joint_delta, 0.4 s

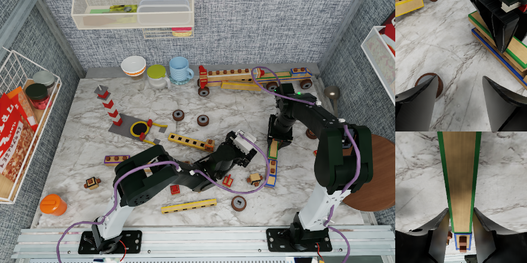R joints 4 105 76 -53 1 18, 329 -274 54, 13 -2 -99, -24 -97 -2, 32. L joints -62 124 62 52 -19 5, 323 -161 74, 73 -66 -15, -68 -72 -14, 61. Camera -117 3 859, 54 1 -84, -1 -100 -2

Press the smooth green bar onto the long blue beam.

R500502493501499501468 L500500500500500500501
